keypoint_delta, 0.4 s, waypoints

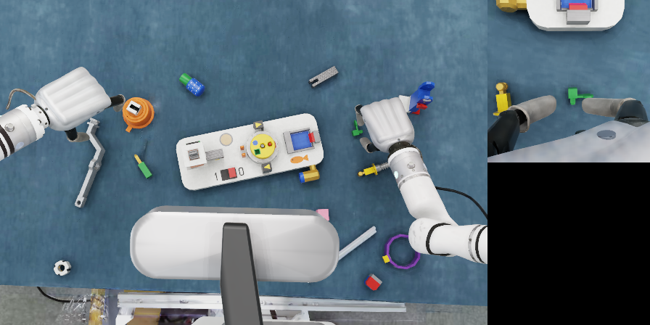R 251 1055 229, -30 95 2, -18 -8 98, 25, tips -1 94 124, -16 116 151, -14 79 81, -30 80 71, -46 83 61. L -261 900 214, 21 95 -21, 72 -1 69, 64, tips 3 78 136, 18 137 150, 18 80 82, 34 81 71, 54 79 71. Camera 1120, 0 99 15, 100 0 0

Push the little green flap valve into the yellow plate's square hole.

R492507504508501495506501504t500500500i500500500l500500500 L487499501506499506497500497t500500500i500500500
